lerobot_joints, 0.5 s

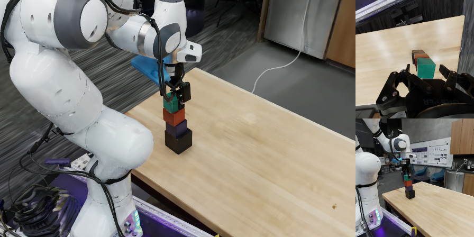R joints -5 -30 9 -162 5 136 21, 347 19 193, 1 0 -100, 37 93 0, 89. Camera -515 -486 969, 67 37 -64, 49 -87 0
{"j1.pos": -4.5, "j2.pos": -29.6, "j3.pos": 8.5, "j4.pos": -162.5, "j5.pos": 5.0, "j6.pos": 135.6, "j7.pos": 21.2, "grip.pos": 100}

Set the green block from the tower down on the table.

{"j1.pos": -4.5, "j2.pos": -28.9, "j3.pos": 8.5, "j4.pos": -161.8, "j5.pos": 4.5, "j6.pos": 135.4, "j7.pos": 21.5, "grip.pos": 100}
